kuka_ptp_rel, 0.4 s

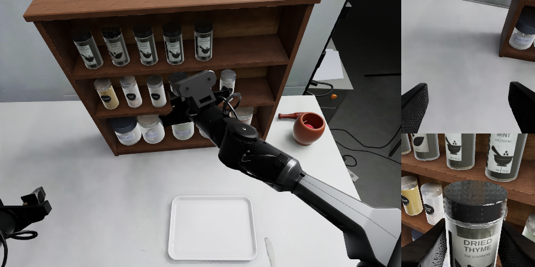R joints 51 95 -85 -62 18 64, 417 25 381, 86 45 -23, 47 -89 0, 42. L joints 23 41 -54 0 57 0, 207 362 313, 78 18 -60, 23 -97 1, 74. Camera 9 -3 778, 58 -2 -81, -6 -100 -2

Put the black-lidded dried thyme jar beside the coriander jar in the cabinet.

R: PTP_REL {A1 -2.06, A2 -1.61, A3 -1.27, A4 -7.16, A5 7.05, A6 6.77}
R: GRIP(0.0)
L: GRIP(74.0)
